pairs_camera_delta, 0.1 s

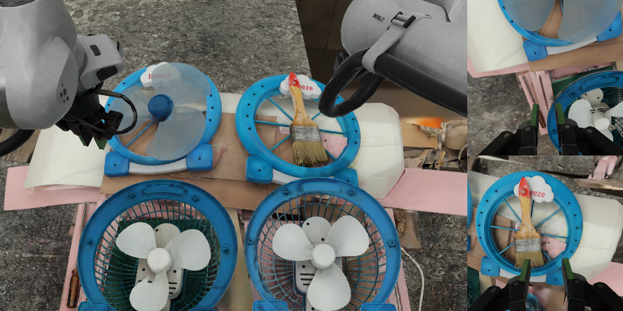R 225 -136 950, -23 34 91, 96 -5 26, 44. L -243 -29 878, 2 48 88, 97 20 -13, 24. Camera 971, 0 -51 -86

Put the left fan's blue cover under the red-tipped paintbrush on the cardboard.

R: position x=-1 y=-2 z=+2 rotation rx=+0.0 ry=+0.0 rz=+0.1 grip=-1 | L: position x=+0 y=+0 z=+0 grip=-1
